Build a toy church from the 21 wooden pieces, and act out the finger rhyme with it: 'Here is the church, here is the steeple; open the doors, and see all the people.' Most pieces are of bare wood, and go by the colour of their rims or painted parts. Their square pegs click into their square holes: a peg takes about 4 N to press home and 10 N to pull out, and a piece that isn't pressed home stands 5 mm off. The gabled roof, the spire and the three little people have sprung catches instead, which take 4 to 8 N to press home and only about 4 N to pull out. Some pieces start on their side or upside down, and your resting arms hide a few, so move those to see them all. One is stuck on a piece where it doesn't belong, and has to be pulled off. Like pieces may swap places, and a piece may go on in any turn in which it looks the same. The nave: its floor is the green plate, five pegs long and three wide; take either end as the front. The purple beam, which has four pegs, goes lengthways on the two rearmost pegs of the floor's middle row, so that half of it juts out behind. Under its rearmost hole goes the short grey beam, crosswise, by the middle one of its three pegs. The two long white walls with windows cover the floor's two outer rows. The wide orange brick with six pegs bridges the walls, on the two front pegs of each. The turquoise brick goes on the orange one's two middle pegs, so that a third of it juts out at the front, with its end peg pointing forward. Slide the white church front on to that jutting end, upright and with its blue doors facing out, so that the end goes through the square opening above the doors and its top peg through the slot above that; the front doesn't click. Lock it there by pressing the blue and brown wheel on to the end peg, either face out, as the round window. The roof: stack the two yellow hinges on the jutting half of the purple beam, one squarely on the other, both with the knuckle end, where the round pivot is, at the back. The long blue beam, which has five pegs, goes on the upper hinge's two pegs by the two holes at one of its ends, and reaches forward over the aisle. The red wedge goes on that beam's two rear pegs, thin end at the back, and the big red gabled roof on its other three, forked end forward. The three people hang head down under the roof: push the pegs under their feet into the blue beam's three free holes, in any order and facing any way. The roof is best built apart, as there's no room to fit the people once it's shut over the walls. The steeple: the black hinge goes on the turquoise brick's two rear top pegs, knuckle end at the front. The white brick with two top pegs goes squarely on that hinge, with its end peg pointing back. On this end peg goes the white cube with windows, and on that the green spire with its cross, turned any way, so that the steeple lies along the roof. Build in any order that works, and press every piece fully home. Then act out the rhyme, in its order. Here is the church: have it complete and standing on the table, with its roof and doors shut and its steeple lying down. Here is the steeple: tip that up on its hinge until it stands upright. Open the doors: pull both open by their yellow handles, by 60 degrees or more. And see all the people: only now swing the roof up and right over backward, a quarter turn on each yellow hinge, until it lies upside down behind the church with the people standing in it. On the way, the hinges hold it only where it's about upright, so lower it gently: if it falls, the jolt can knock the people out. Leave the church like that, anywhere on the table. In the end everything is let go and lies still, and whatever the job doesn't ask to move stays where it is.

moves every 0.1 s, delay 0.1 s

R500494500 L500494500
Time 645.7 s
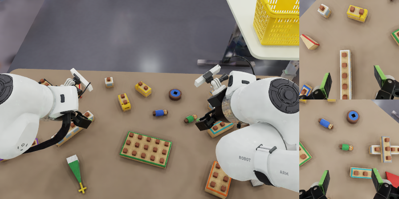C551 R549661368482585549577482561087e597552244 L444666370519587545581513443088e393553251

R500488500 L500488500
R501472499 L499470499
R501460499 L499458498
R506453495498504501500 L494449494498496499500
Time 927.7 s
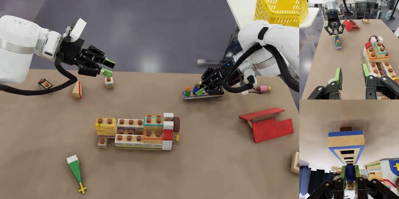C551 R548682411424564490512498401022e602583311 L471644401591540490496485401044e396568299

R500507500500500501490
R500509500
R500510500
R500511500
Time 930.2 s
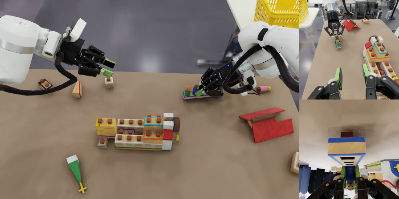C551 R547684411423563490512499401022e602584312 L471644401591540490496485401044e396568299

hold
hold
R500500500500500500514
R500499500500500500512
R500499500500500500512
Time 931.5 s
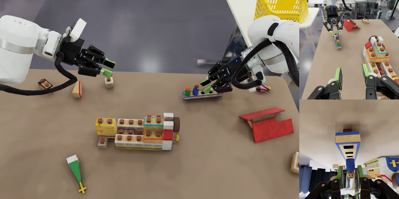C551 R554679412424564490512499401034e604583310 L471644401591540490496485401044e396568299

R526495505501500497500
R526497505501500496500
R527498504500500496500
R529500505500500496500
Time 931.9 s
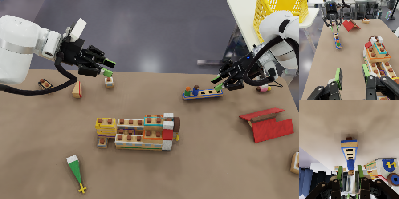C551 R565677413426567491511499401034e607582310 L471644401591540490496485401044e396568299

R528499506500499497500
R527500506500499497500
R527500506501500496500
R527499506501500496500
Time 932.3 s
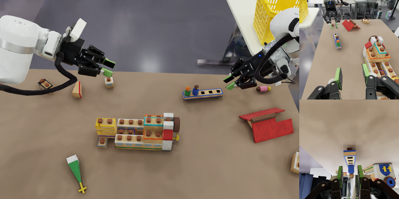C551 R577677415431571491512499401034e609584310 L471644401591540490496485401044e396568299

R527499505501500496500
R528499505500499497500
R528500505500500497500
R528500506500500496500
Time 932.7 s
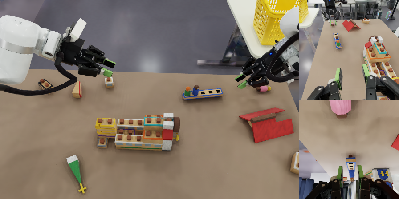C551 R590677417436576492511499401034e612585311 L471644401591540490496485401044e396568299

R527500506501500496500
R527499506501499496500
R528500506500499497500
R528500506500500497500
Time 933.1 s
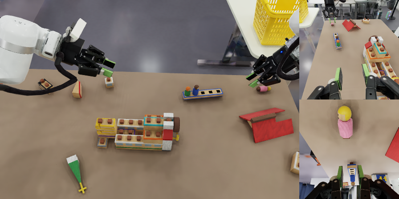C551 R600677419440580493511499401034e614586312 L471644401591540490496485401044e396568299

R527500506500500497500
R527499505501500496500
R526499505501499496500
R516500504
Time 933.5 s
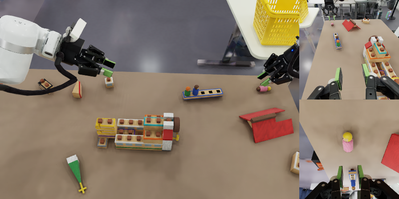C551 R614677420445584494510499401034e617590313 L471644401591540490496485401044e396568299

R512501503500500499500
R512501503500500498500
R515500503
R511499503
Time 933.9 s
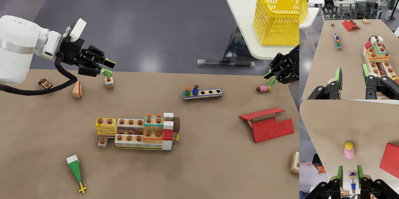C551 R620678421448585494510499401034e618592314 L471644401591540490496485401044e396568299

R507503502500500499500
R506504502
R504505502
R503504501
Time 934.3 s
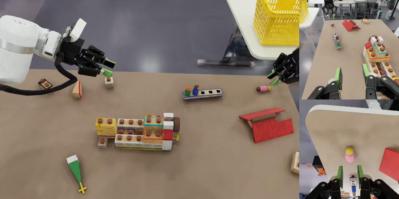C551 R623679422450586494510499401034e619594315 L471644401591540490496485401044e396568299

R501505501
R498504501501500499500
R498503501
R498501500
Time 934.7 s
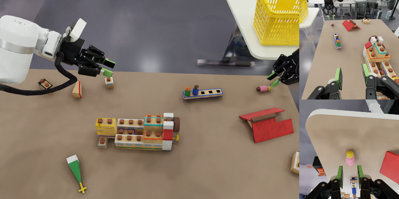C551 R624680422450586494510499401034e619594315 L471644401591540490496485401044e396568299

hold
hold
hold
hold
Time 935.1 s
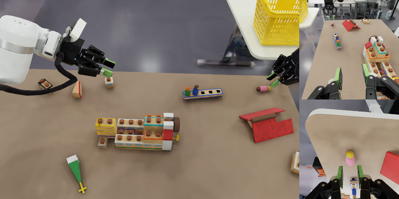C551 R623681422451587495510500401034e619594315 L471644401591540490496485401044e396568299

hold
R497506499500501501508
R495512499500502501508
R493517499500501500507
R493514500
R494510500
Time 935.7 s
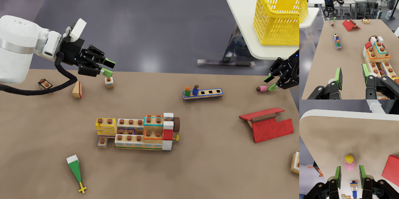C551 R621685422450586495509499400042e618594315 L471644401591540490496485401044e396568299

R496508500
R497507499
R496506500
R496506500
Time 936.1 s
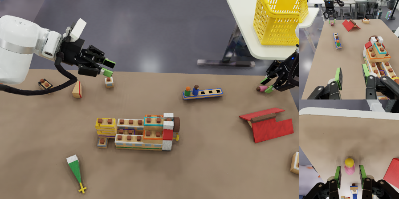C551 R620688421450586495509499400042e618594315 L471644401591540490496485401044e396568299

R496507500
R496506501
R498504501
hold
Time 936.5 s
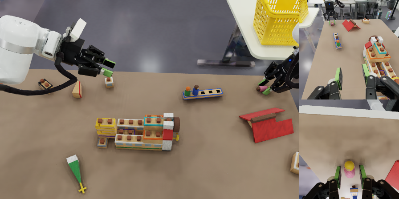C551 R618690421450587495509499400042e617594316 L471644401591540490496485401044e396568299

hold
hold
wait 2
R500500500500501500460
R500500500500501500460
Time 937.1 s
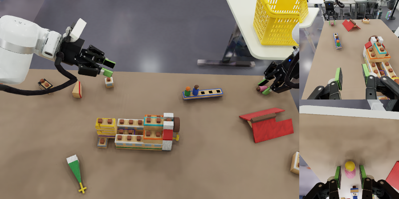C551 R618691422450587495509499400041e617594316 L471644401591540490496485401044e396568299

R500500499500500500460
R500500499500500500470
R500500500500500500477
R500500500500500500478
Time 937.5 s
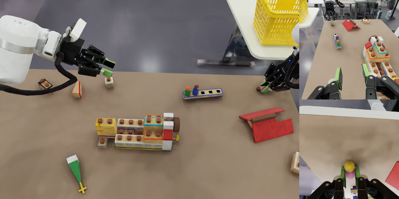C551 R618691421450587495509500400022e617594315 L471644401591540490496485401044e396568299

R500495500500500500478
R500489500
R498481499501497501490
R496477498502494501490
R493479498505490502490
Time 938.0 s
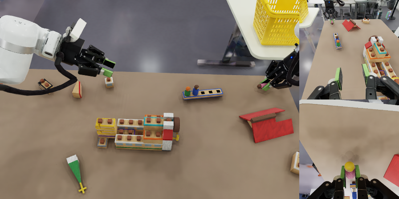C551 R617685421449586495511501401022e617592314 L471644401591540490496485401044e396568299

R490483498507487503490
R488487497508485505490
R487489497509484505490
R487488497510484505490
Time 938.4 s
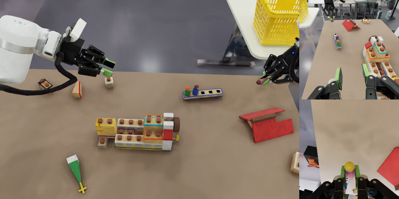C551 R613678421446584494530513406022e617589313 L471644401591540490496485401044e396568299

R486487497510484504490
R487487496510484505490
R488487497510484505490
R488489497510485505490
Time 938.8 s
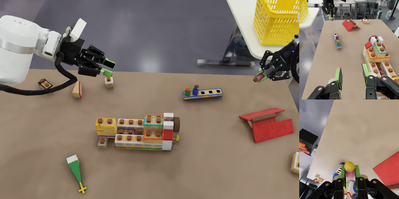C551 R608673420443582494548527417022e617587311 L471644401591540490496485401044e396568299

R487489497510485505490
R485491497511485505490
R487494497511485505490
R487498497511485505490
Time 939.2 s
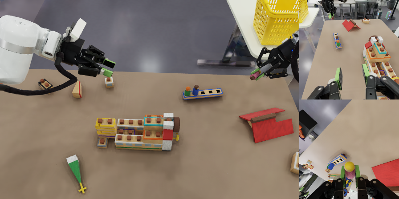C551 R602669419440579493563542435022e617586310 L471644401591540490496485401044e396568299

R487500497511485505490
R487500498511486505490
R488500498512486505490
R487500498512486505490
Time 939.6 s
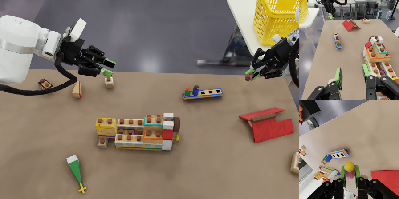C551 R596668418436576492572557462022e618585309 L471644401591540490496485401044e396568299

R487500497512486505490
R487500498512486505490
R487500498512487505490
R487500498512487506490
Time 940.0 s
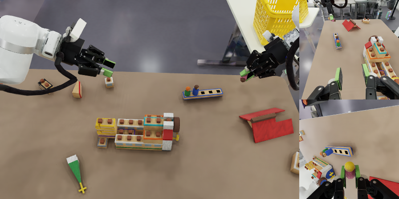C551 R590668417432573492574567488022e618584309 L471644401591540490496485401044e396568299

R487500497513487506490
R488500498513487505490
R487500498513487505490
R486500498513487505490
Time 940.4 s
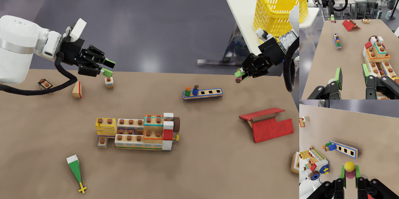C551 R585668416429570491568571516022e619584308 L471644401591540490496485401044e396568299

R487501498513488506490
R488501498513488506490
R487501498514487506490
R487500499514488505490
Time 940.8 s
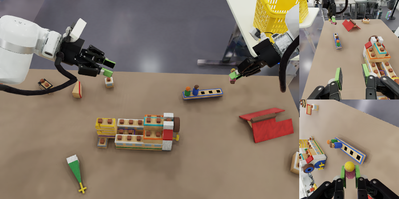C551 R579667415426566491557570542022e619584308 L471644401591540490496485401044e396568299

R487501498514488505490
R487501498514488506490
R487500498514488506490
R487501499514489506490
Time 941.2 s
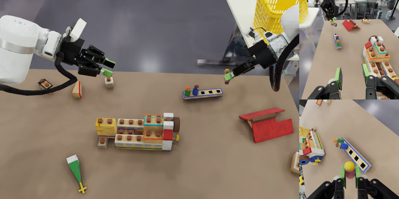C551 R574667414423564490545563563022e619584308 L471644401591540490496485401044e396568299

R487502498514489506490
R487503498514489506490
R488504498514489506490
R487503499515490506490
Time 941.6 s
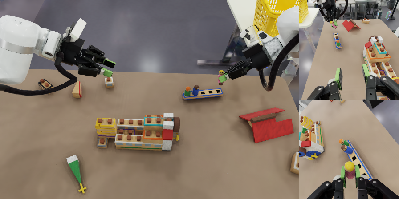C551 R568668413420559490525549584022e620585308 L471644401591540490496485401044e396568299

R487503499515490506490
R487504498515490506490
R487504498515490506490
R487504499515490506490
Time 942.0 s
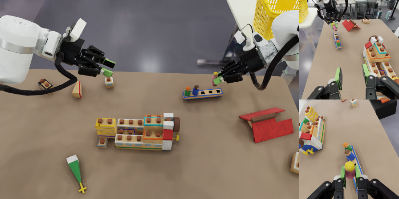C551 R563669413418556490510532594022e621586309 L471644401591540490496485401044e396568299

R487504498515490506490
R488505499514491505490
R490508499514492505490
R494505500508496503490
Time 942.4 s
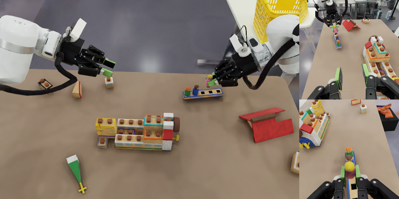C551 R557671412415552489492508599022e622587310 L471644401591540490496485401044e396568299

R497506500503499502490
R499507501502499501490
R498509500
R499509501502499501490
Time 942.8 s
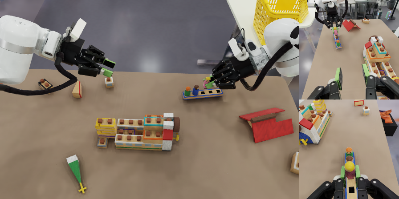C551 R555673411414550490489502599022e623589310 L471644401591540490496485401044e396568299

R500506501
R500506501
R500507501
R500507501
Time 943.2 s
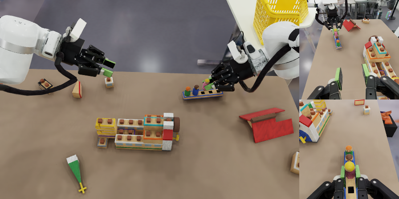C551 R555676411414550490488500599022e623590311 L471644401591540490496485401044e396568299

R500505501
R500502501
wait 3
R499502500
R497502499500499501490
R497504499
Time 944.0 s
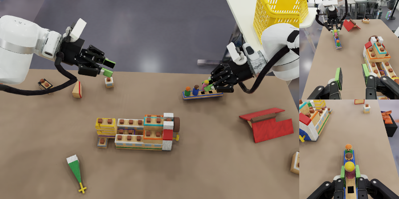C551 R555677411414550490488500599022e623591311 L471644401591540490496485401044e396568299

R499506500
R500505500
R501504500
R500504500
